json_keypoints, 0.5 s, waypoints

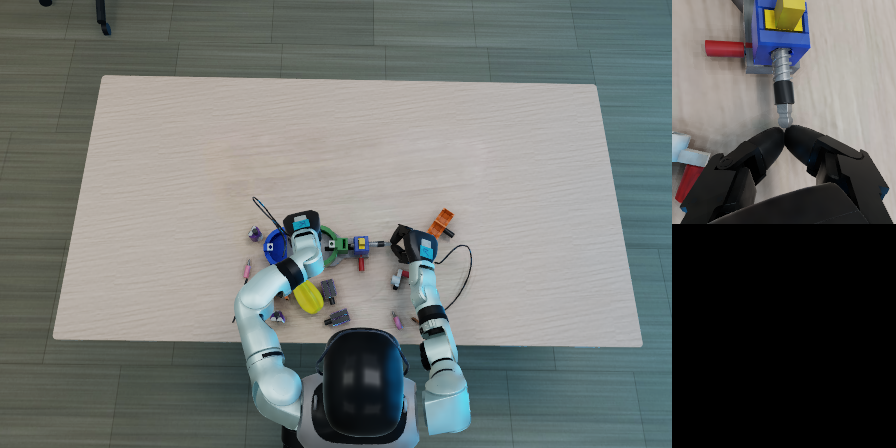R 370 -100 39, 22 51 -83, 96 1 26, 0, tips -9 80 122, -7 86 120, -47 42 56. L 354 103 88, -23 -24 -94, 97 3 -24, 0, tips 8 78 122, 8 84 125, 46 40 54. Camera 59 57 1200, 30 0 -95, 3 -100 1
{"right": {"points": [343.8, -161.2, 138.8, 360.7, -100.3, 36.3, 380.0, -100.1, 41.6], "thumb": [-8.7, 79.7, 121.5], "index": [-7.0, 86.2, 119.5], "middle": [-46.9, 42.3, 55.6]}, "left": {"points": [381.3, 131.9, 201.7, 364.0, 103.5, 86.0, 344.6, 103.0, 90.8], "thumb": [7.9, 77.8, 121.7], "index": [7.8, 84.5, 125.1], "middle": [45.8, 39.6, 54.1]}}

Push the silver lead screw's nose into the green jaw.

{"right": {"points": [343.8, -161.3, 138.9, 360.9, -100.5, 36.4, 380.2, -100.3, 41.7], "thumb": [-8.7, 79.8, 121.5]}, "left": {"points": [386.6, 117.7, 169.7, 368.2, 87.4, 54.6, 348.9, 87.2, 59.5], "thumb": [7.9, 77.9, 121.6]}}
